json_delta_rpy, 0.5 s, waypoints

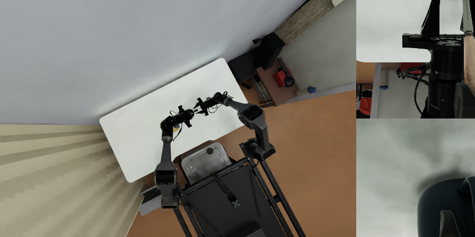R 411 -116 58, 1 65 -76, -100 2 0, 38. L 399 -45 221, -2 -70 -71, 100 -2 -1, 12. Camera 368 68 1048, 5 -3 -100, -46 -89 0

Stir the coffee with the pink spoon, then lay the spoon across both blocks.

{"right": {"position": {"x": -0.1, "y": 0.1, "z": 0.0}, "grip": 0.00}, "left": {"position": {"x": 8.4, "y": -0.6, "z": -42.9}, "rotation": {"roll": -0.1, "pitch": -0.7, "yaw": 0.3}, "grip": 0.00}}
